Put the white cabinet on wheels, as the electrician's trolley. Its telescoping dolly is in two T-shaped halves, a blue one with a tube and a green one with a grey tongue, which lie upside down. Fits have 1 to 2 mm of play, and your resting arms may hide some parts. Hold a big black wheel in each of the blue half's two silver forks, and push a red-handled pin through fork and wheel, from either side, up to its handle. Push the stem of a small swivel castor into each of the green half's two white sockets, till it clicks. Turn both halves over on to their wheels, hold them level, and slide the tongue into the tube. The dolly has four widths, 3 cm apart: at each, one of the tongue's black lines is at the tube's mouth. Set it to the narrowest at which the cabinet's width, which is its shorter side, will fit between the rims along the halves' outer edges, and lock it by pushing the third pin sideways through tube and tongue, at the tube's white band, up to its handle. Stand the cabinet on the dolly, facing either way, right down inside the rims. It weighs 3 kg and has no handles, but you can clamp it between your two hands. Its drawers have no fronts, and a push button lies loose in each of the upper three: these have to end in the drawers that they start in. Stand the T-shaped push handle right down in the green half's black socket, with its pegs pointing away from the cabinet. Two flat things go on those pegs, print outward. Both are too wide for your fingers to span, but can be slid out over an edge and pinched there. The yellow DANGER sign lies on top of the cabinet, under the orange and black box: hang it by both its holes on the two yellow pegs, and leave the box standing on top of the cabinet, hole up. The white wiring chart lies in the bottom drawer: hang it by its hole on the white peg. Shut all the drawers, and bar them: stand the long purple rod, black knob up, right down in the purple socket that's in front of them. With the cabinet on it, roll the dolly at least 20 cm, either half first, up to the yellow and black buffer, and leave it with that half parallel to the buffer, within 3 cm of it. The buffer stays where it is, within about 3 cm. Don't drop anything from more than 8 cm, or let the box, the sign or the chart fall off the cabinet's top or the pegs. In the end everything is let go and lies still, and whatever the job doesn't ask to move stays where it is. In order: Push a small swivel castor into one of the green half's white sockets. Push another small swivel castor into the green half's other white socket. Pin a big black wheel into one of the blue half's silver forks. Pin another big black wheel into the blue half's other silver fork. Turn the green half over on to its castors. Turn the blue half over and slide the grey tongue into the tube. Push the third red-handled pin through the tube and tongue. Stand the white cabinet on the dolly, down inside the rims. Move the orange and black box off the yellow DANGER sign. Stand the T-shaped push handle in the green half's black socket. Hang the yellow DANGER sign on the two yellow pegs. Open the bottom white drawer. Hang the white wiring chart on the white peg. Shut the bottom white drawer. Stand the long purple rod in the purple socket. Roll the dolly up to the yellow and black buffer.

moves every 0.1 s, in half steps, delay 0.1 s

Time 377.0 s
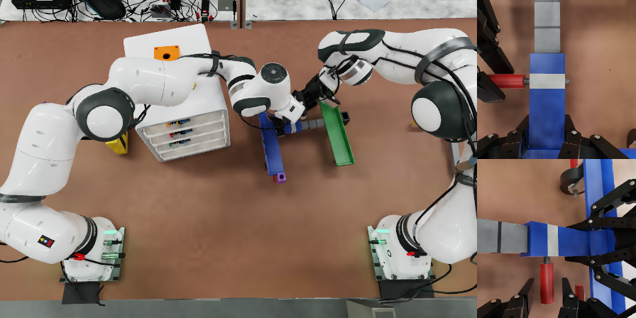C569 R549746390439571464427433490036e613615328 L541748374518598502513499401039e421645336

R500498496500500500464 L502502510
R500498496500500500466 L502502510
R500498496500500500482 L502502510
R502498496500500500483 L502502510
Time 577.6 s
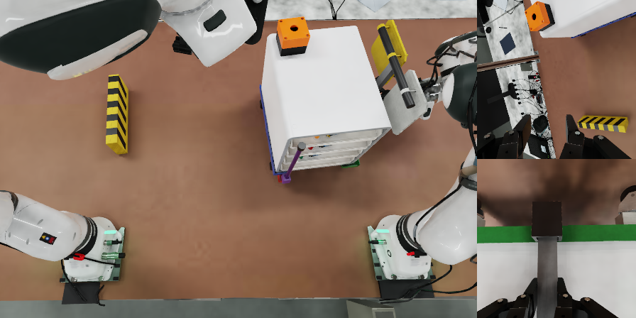C569 R605720381407533488513500401025e627608325 L483585345494581558488557419045e394593277

R431500441500522500490 L368474521478424454500
R413500429498524500490 L366484521478422456500
R395500421496524504490 L358496517478420460500
R383500417496524504490 L352506513476418464500
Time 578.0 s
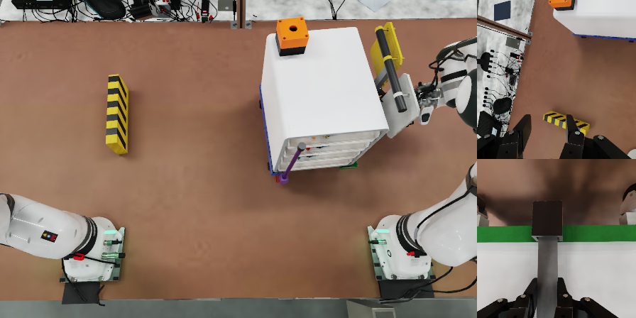C569 R603720379407536496505502400025e629604318 L465581349496590544531543415045e390593275

R377500419494522504490 L344522509476416468500
R379500423494522504490 L338538507476414472500
R385500433494520504490 L332558502476412476505
R391500441496520502490 L326572496476412480505
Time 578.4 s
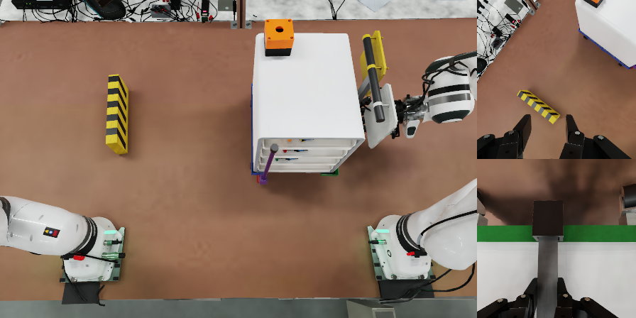C569 R589720371406535504496502400025e633598306 L444583353499596529568522430045e385592271

R396500451496520502490 L324586488474414484505
R400500459498520500490 L322596482474418486500
R402500467498518500490 L326606478476422488500
R404500473498516500490 L330612474478426488500
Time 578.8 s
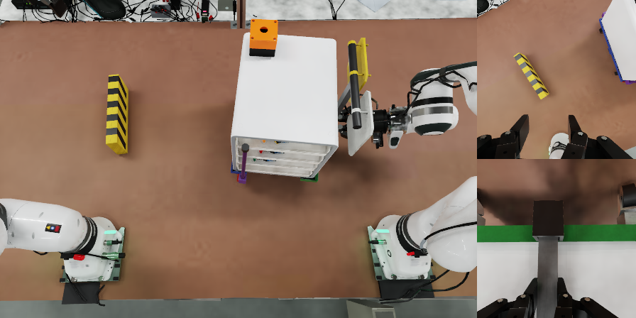C569 R575720366406533510490501401025e635595300 L419592355498599514592508461050e380592263

R406500479498516498490 L336620471480434492500
R408500483500514498490 L342624471484440492500
R412500487500514498490 L350628473490454494500
R416502491500512498490 L352630475496464496500
